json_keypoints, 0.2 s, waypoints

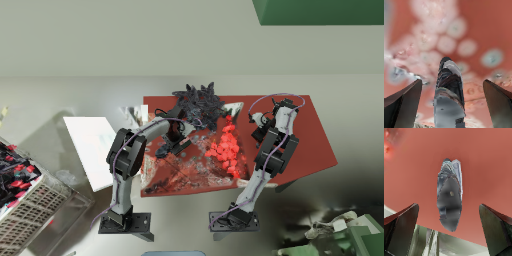R 339 -424 75, 7 15 -99, 73 -68 -5, 87. L 348 38 22, 10 -20 -97, -84 -54 3, 87. Camera -141 -41 969, 54 -2 -84, -2 -100 1
{"right": {"points": [330.6, -441.8, 193.0, 300.1, -388.0, 77.1, 378.3, -460.8, 72.0]}, "left": {"points": [335.8, 62.6, 138.8, 302.5, 9.5, 23.3, 392.8, 66.8, 20.5]}}

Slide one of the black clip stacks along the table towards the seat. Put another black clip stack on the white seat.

{"right": {"points": [326.9, -438.9, 184.0, 300.1, -387.6, 66.1, 384.1, -453.8, 66.7]}, "left": {"points": [334.0, 64.7, 135.2, 303.7, 14.5, 17.6, 392.0, 74.9, 17.7]}}
